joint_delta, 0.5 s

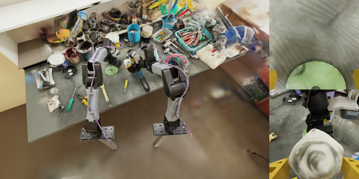R joints 15 108 66 5 -44 -26, 433 4 149, 38 83 -42, 91 -42 -2, 60. L joints -8 141 122 -53 8 23, 538 130 43, 28 -18 -94, -54 -84 0, 93. Camera -197 -13 925, 48 -1 -88, -6 -100 -2

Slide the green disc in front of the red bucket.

R500500500500501500460 L500514475523500500501
